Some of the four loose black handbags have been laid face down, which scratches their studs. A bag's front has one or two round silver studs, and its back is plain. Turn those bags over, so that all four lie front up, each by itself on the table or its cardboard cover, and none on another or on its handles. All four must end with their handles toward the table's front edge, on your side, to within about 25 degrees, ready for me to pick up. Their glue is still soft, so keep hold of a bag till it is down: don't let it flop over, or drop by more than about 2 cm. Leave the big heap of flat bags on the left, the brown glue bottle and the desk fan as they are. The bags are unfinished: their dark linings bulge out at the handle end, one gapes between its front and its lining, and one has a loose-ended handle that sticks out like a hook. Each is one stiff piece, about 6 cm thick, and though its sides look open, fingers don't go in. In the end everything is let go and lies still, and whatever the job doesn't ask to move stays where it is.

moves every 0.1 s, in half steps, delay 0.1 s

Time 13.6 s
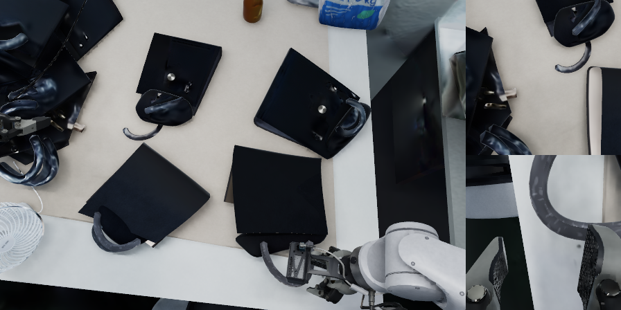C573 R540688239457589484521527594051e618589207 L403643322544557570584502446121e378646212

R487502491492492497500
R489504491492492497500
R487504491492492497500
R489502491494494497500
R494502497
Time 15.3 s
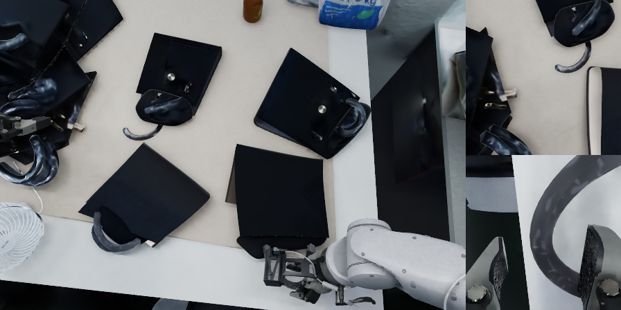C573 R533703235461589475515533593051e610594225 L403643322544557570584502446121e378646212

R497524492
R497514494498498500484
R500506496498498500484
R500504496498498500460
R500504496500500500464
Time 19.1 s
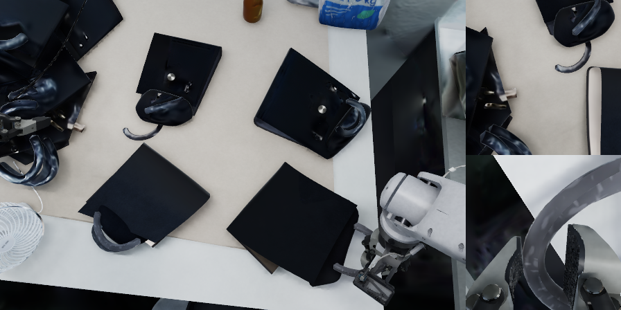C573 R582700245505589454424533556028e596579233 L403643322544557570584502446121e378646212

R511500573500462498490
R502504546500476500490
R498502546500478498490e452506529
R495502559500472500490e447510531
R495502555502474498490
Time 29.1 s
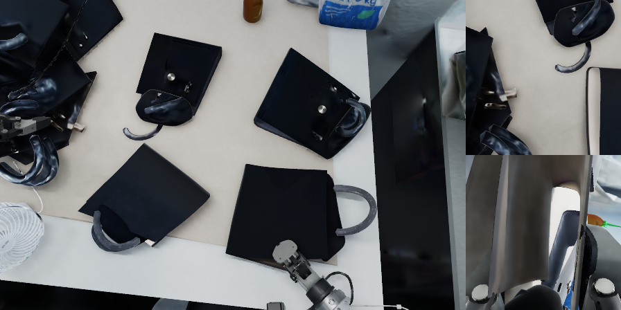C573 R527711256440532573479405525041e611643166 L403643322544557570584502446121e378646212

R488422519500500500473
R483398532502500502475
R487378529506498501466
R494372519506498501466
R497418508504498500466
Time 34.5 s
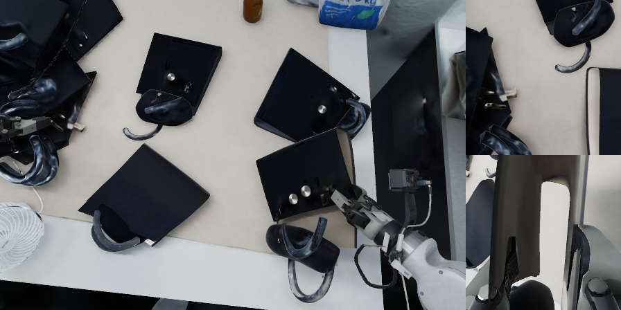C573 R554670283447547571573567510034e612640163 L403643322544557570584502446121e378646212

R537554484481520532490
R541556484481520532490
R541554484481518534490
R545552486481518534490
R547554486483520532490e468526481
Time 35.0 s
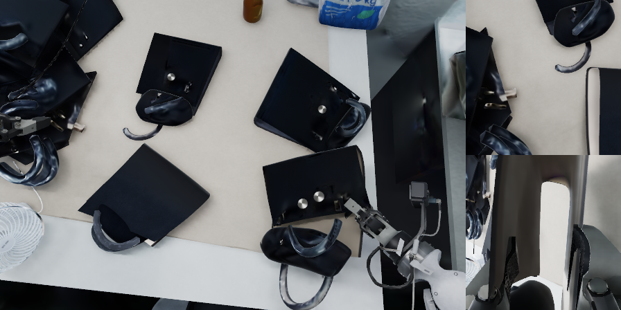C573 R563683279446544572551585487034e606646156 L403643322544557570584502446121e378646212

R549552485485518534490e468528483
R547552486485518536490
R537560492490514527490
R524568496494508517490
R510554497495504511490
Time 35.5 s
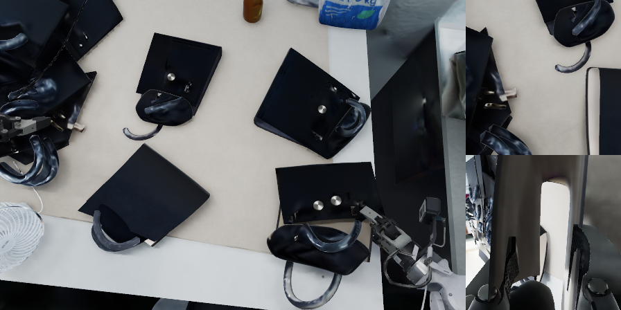C573 R574696276446538575526592472034e599651153 L403643322544557570584502446121e378646212

R507562489500500500490
R504568484503496494490
R504574480499496492490
R500556482497496494490
R497550484497496494505
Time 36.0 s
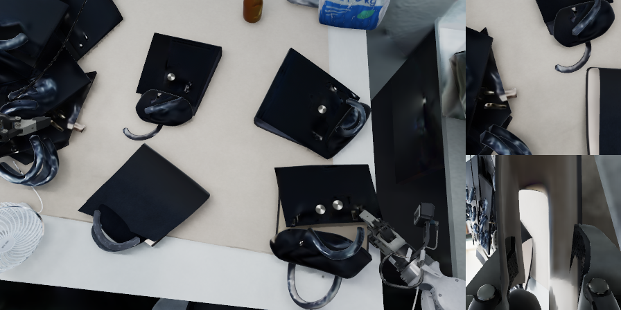C573 R577707276446535576527593476036e597655156 L403643322544557570584502446121e378646212

R497550484499494492500
R496552482497496492500
R494548482497496494490
R492538483496496496492
R490538481494496497495
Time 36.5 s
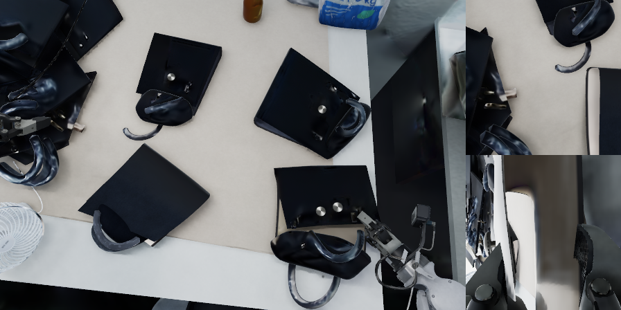C573 R578712276447534577532593481039e596657158 L403643322544557570584502446121e378646212

R490540481493494495495
R490542481494494497493
R490540483496496496492
R488538483496496496492
R488532483494496499492
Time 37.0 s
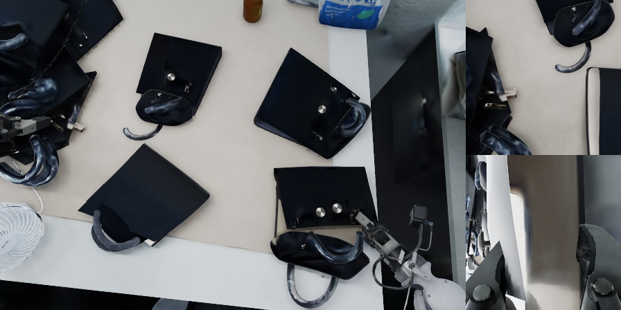C573 R578716276447535577535592482042e596658159 L403643322544557570584502446121e378646212

R490524483494496499490
R490522483494496499490
R490520483494496499490
R490520483494496499490
R490520483494496499490
R490520483494496501490
R490520483494496501490
R493520485494498501490
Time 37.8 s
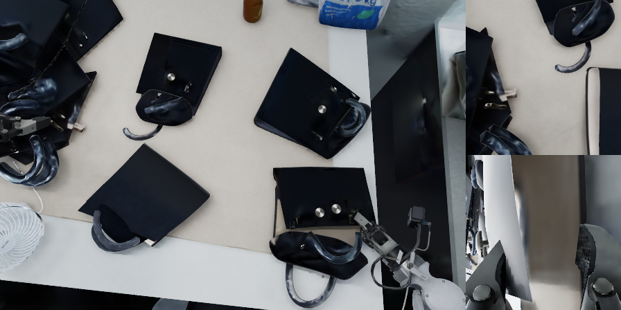C573 R577717275446536576535592482042e595658159 L403643322544557570584502446121e378646212

R493516487
R493516487
R493516489
R495516488
R495514488
R495514488
R495514488
R495514488
R495514490
R495512490
R495512490
R495512490
R495512490
R495512490
R495512490
R495512490
R495512492
R495512492
R495510492
R495510492
R495510492
R495510492
R495502492498498498524
R493494495498498498524
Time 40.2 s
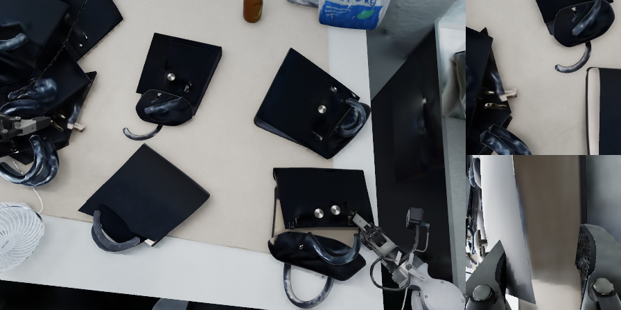C573 R577719274446537575536591481045e595658159 L403643322544557570584502446121e378646212

R496476502500500500533
R502474502500500500520
R519480484502500502511
R533488467
R542494458
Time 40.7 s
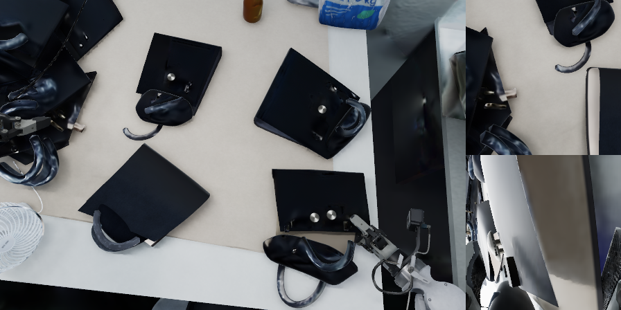C573 R577716271444538574536591480081e597655156 L403643322544557570584502446121e378646212

R542496456
R542494456
R542496454
R540466458
R537438462
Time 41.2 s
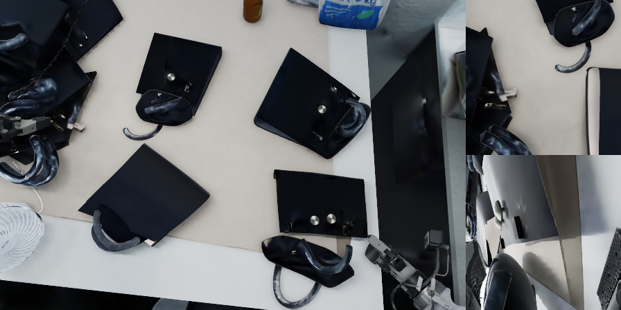C573 R585715259444538574536591480081e598649149 L403643322544557570584502446121e378646212

R528406473
R522390476
R513426489e495470468
R506474497e493494487
R504492502
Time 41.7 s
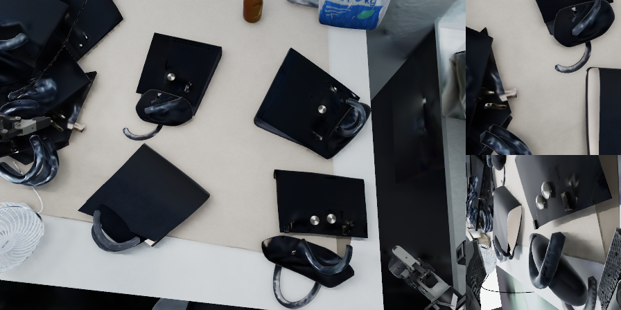C573 R590697253445538574536591480081e600639140 L403643322544557570584502446121e378646212

R505490506
R505492506
R503492506
R503494506
R502496504
R502496502
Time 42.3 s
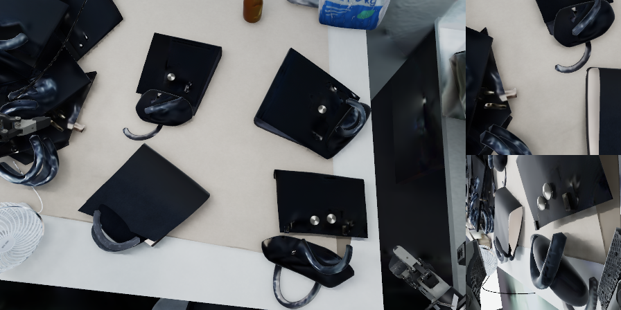C573 R590697253445538574536591480081e599639140 L403643322544557570584502446121e378646212

hold
hold
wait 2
R498502526494502497495
R499502550489502495495
R494496569491498495487
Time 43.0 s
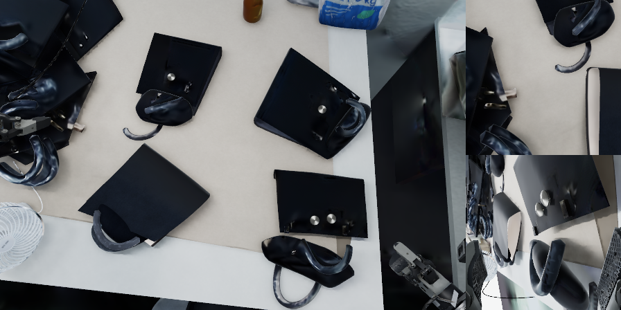C573 R591697257447540574536590477078e601639142 L403643322544557570584502446121e378646212

R495496575489498495490
R497496579487500493494
R499494552493498495500
R499494552495498494490
R500502562489500495490
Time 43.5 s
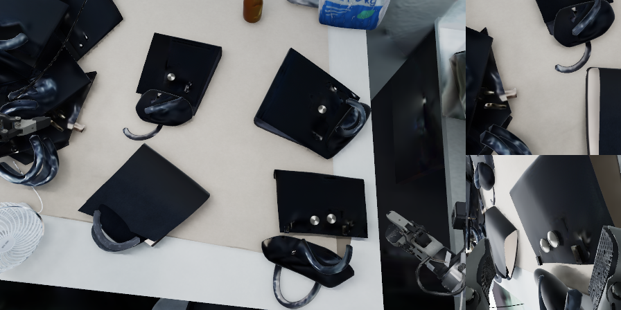C573 R590697272449549570540586469066e609640155 L403643322544557570584502446121e378646212

R499496578489500495494
R501492554493500495500e509514549
R501492554493500495490
R498498566489502495490
R498494581489500495493
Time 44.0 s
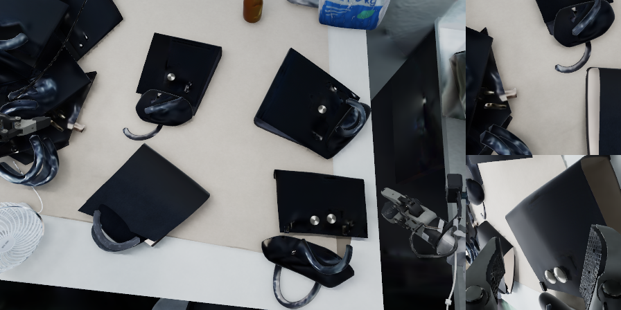C573 R590698286451558565543581459052e612643169 L403643322544557570584502446121e378646212

R499490556
R499490556496500496494
R500500564489502495495
R496492581489502495500
R495490557494500497500
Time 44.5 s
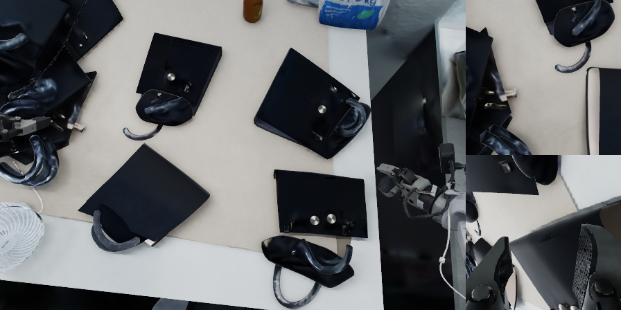C573 R590699302454566559546575452043e611647186 L403643322544557570584502446121e378646212

R495490557496500498500
R500500564489502495500
R495494575489502495500
R495490557494500499500
R496494547494500499500
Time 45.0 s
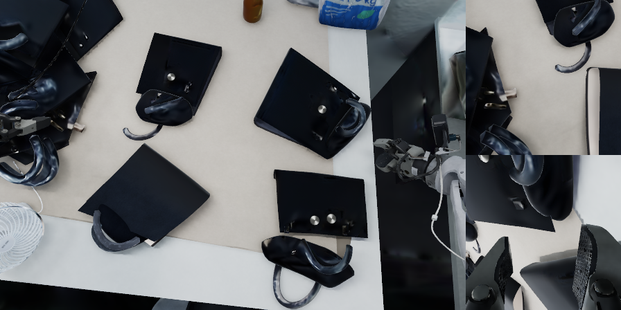C573 R590698316457572554548569445043e607648204 L403643322544557570584502446121e378646212

R500498542494500497500
R496494541496500496500
R497496532496500498500
R496498524
R498498520498500498500
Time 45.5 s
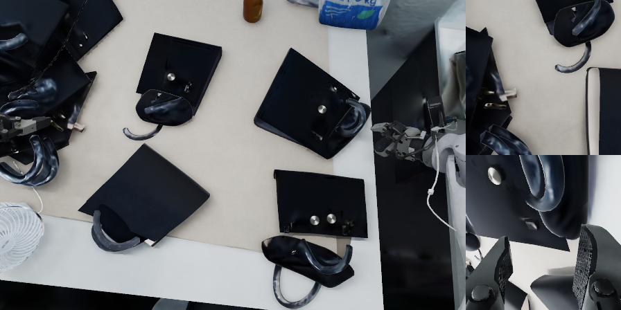C573 R590698325459576551549565442043e603645215 L403643322544557570584502446121e378646212

R500498518496500498500
R500500516
R500498518498502498500
R498500516
R497498510
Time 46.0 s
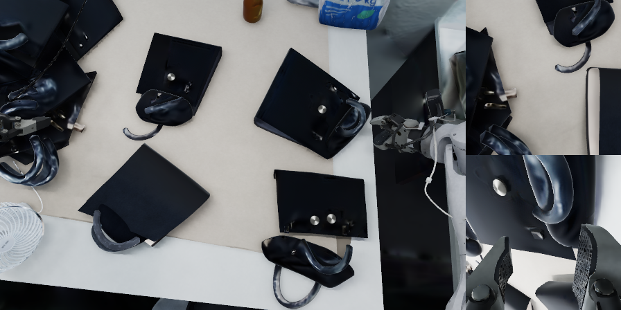C573 R590698329460577549549563440043e600643221 L403643322544557570584502446121e378646212

R498500504
hold
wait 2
R493528507
R485556511
R481552508
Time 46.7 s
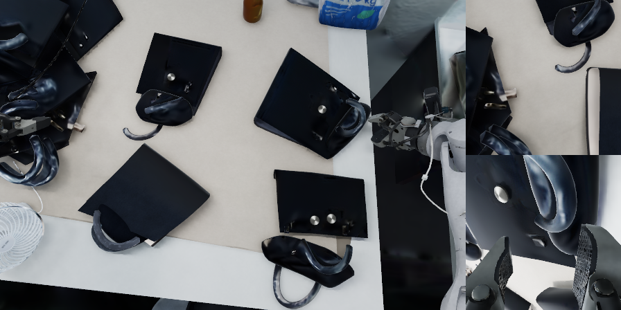C573 R589701331460577550549564441043e598643223 L403643322544557570584502446121e378646212

R483544510
R487540511
R487534507
R489526509
R491522511
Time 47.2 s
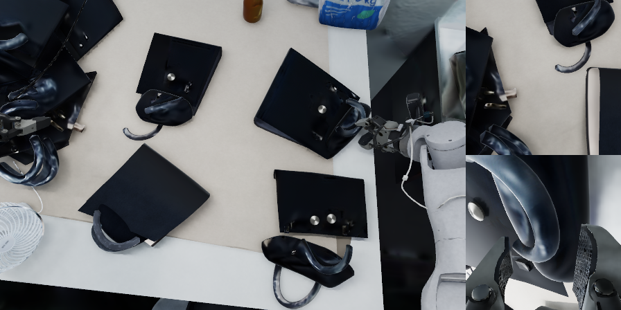C573 R586712333460577549549563440043e593645228 L403643322544557570584502446121e378646212

R489520511
R493510507
R496504502498500500491
R500502500498500500491
R500502500500500500461
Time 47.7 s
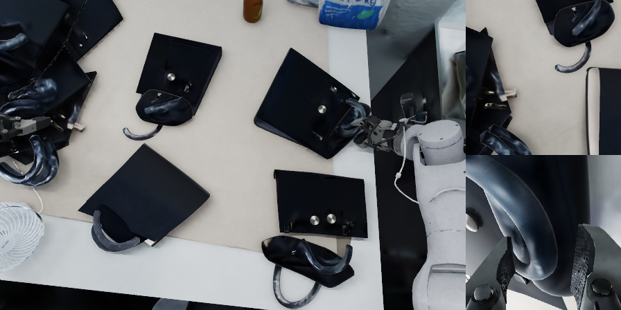C573 R584715335460578549549563440038e589644231 L403643322544557570584502446121e378646212

R500504500500500500465
R500504498500500500478
R500502498498500500483
R500490498498500498485
R500478498498500500486
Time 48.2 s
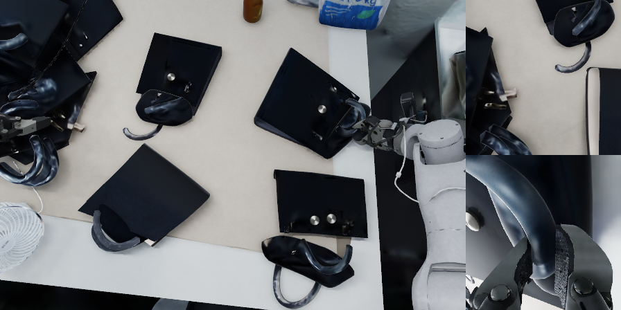C573 R584714335460578549549563440015e589644231 L403643322544557570584502446121e378646212

R502484498500500500487
R502492500
R500496500
R500496502
R500496502
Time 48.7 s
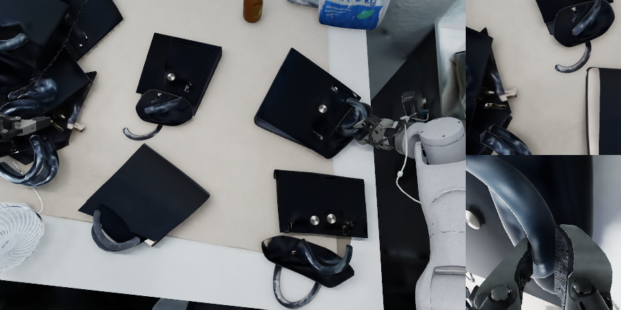C573 R584713335461578548550562439014e591644230 L403643322544557570584502446121e378646212

R500496502
R500496502
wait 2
R495496494502508500490
R491496489502516500490
R482502476500526500490
R475504470500534500490
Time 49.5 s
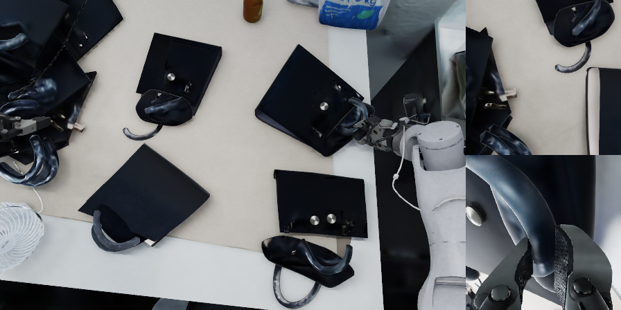C573 R583711334465578552543563435014e592648224 L403643322544557570584502446121e378646212

R467504469500534500490
R463504471500534502490
R458504476500534502490
R454504478500534502490
R450502485500536504490
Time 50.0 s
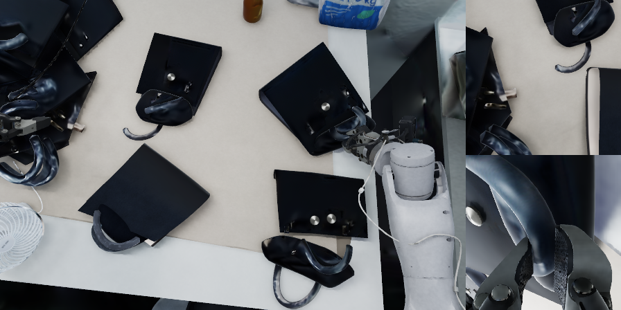C573 R578711328486578560520562424014e587662211 L403643322544557570584502446121e378646212

R447500489502536504490
R449500491502534500490
R449500495500534498490
R444500499500534502490e416526508
R444498503500534504490
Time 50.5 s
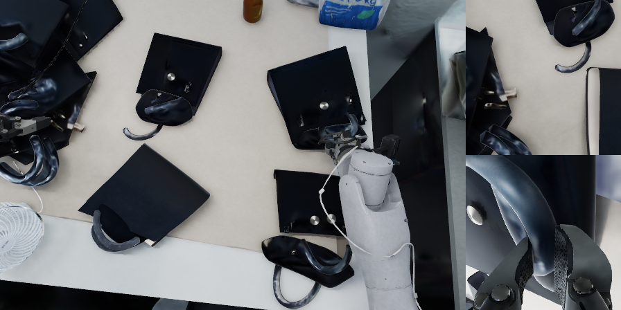C573 R568711326507578562493563422014e573669208 L403643322544557570584502446121e378646212

R444498507500536504490
R445500509500536504490
R458500506500520502490e455498516
R467502509500516502490e474492519
R477504510500518498490
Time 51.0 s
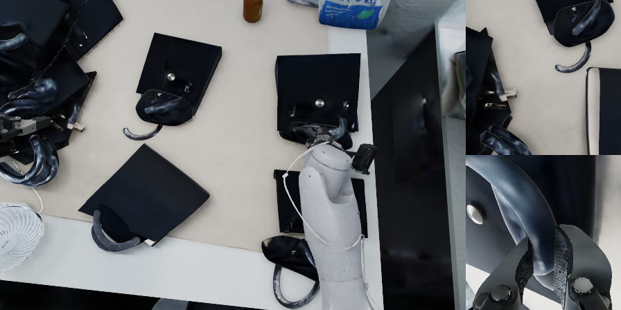C573 R559711327522578558471562427014e554671212 L403643322544557570584502446121e378646212

R471502511500518500490
R478500506500510500490
R490506503
R498512500
R498518498e518500500
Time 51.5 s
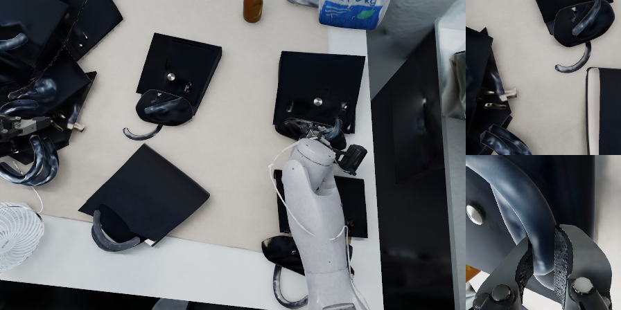C573 R555711329528578556464563431014e549669216 L403643322544557570584502446121e378646212

R500520498e520500500
R504520498
R502516498
R500508498
R500506496
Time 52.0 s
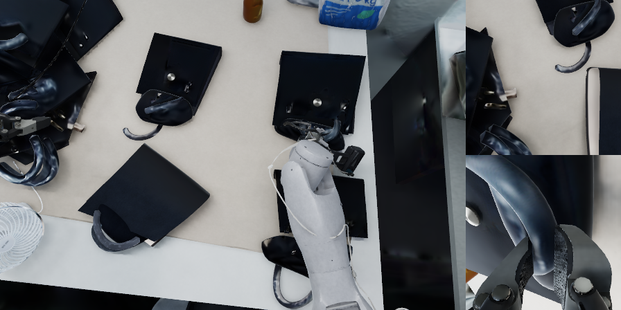C573 R555714329528578556464563431014e551669216 L403643322544557570584502446121e378646212

R500506496
R500506496
R500506496
R500506496
R500506496
R500506498
R500506498
R500504498
R500504498
R500504498
R500504498
R500504498
R500504498
R500504498
R500504498
R500502498500500500530
R500502498500500500530
R500500498500500500523
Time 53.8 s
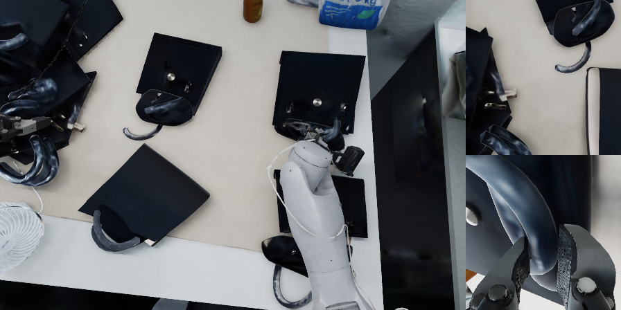C573 R555715329529578556465563431028e551669216 L403643322544557570584502446121e378646212

R500494502500500500506
R495470490
R488446479
R490416479
R500400478e495504492
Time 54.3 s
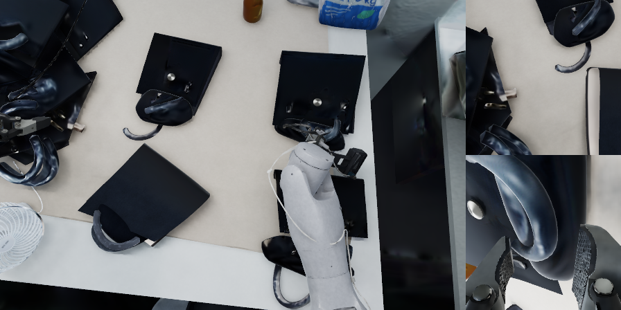C573 R554709325529578555466562429042e552670213 L403643322544557570584502446121e378646212

R536406481504490504500e537506486
R570424479504476502500
R590448475504476498500
R589456482505478491500
R571466485503480494500
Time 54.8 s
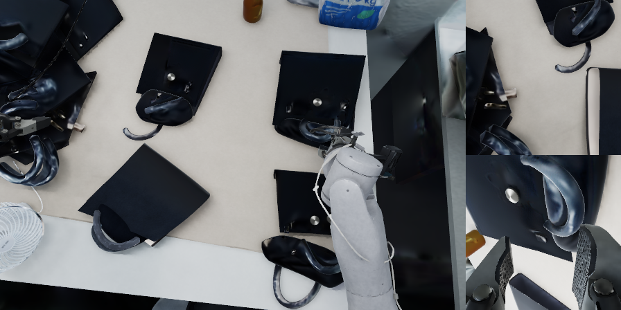C573 R565693319518579559475561425042e569670209 L403643322544557570584502446121e378646212

R547474492502488496500e595464489
R539480492502490496500e575466489
R535480493502488498500
R535482493502490498500
R528484495502492500500e555464487
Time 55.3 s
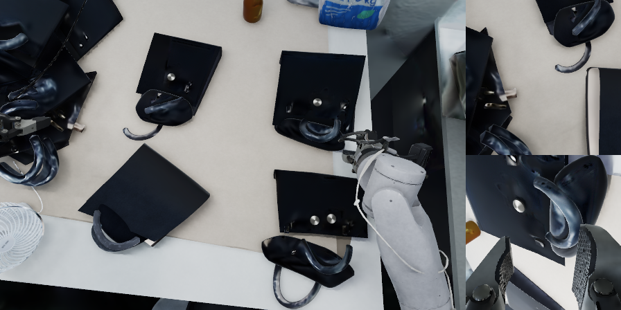C573 R575688316512578561485562423042e590662205 L403643322544557570584502446121e378646212

R520490494502492500500e557460489
R524486496502494496500
R516488497502494498500
R510488499502494500500e538466494
R514488499e544458496
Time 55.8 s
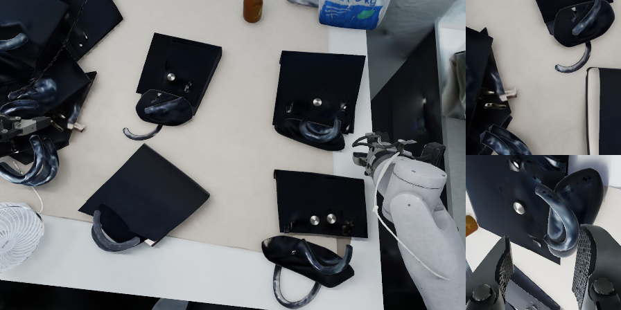C573 R580687315507578562489562422042e600656203 L403643322544557570584502446121e378646212

R518486498502496498500
R508488501
R500492502
R496494502
R496494502
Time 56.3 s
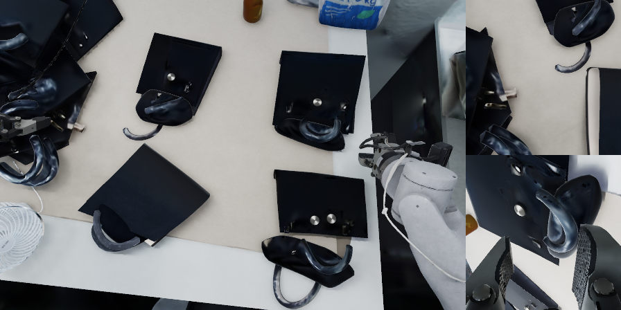C573 R582686314507578562491562422042e605650202 L403643322544557570584502446121e378646212

R496494502
R496494502
R496494502
R498496502
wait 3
L506504499505496508500
L514510497509492513500
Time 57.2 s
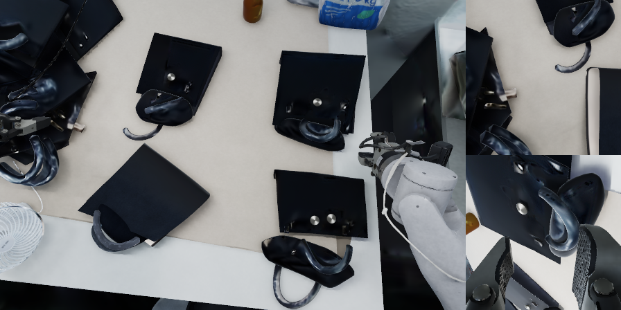C573 R582686314507578563491563423042e605650202 L402643323543557570584503446121e379647211

L526516494514490521492
L529520493517488527492e512520459
L537524488517488529490e512518457
L539528486517486531494
L541528486515486531492
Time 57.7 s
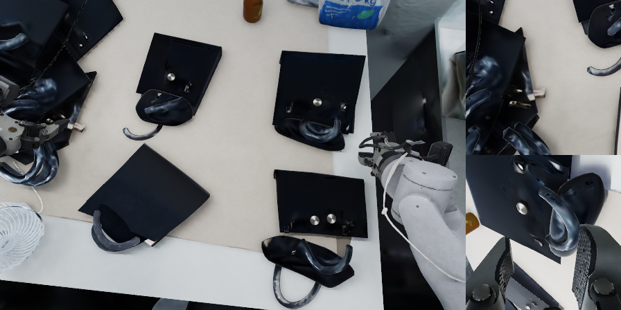C573 R582686314507578563491563423042e605650202 L407646322520553582587530460110e382652204

L543528484513488531494
L542530482513490531491
L544532480513490531494
L544536478511490533491
L548538473507492533493
